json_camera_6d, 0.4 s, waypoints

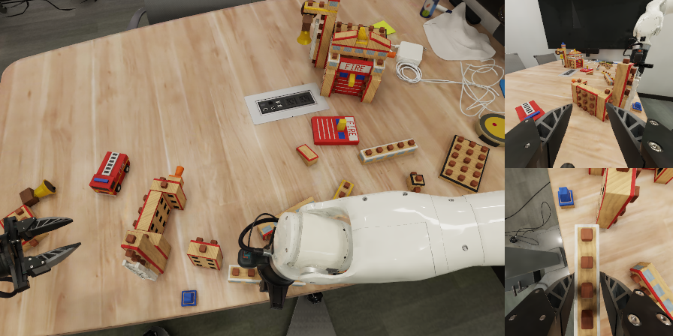R 30 228 660, -26 48 84, 6 -86 51, 31. L -362 133 622, 85 -26 46, 48 75 -46, 54. Camera 744, 0 -51 -86
{"right": {"position": [0.030, 0.228, 0.660], "rotation": [-0.965, -0.185, -0.188, 0.064, -0.856, 0.513], "gripper": 0.031}, "left": {"position": [-0.362, 0.133, 0.622], "rotation": [0.223, -0.607, -0.763, 0.476, 0.750, -0.459], "gripper": 0.054}}

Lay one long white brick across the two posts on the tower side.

{"right": {"position": [0.016, 0.154, 0.628], "rotation": [-0.962, -0.212, -0.170, 0.096, -0.851, 0.516], "gripper": 0.000}, "left": {"position": [-0.392, 0.144, 0.644], "rotation": [0.160, -0.673, -0.722, 0.783, 0.532, -0.323], "gripper": 0.090}}
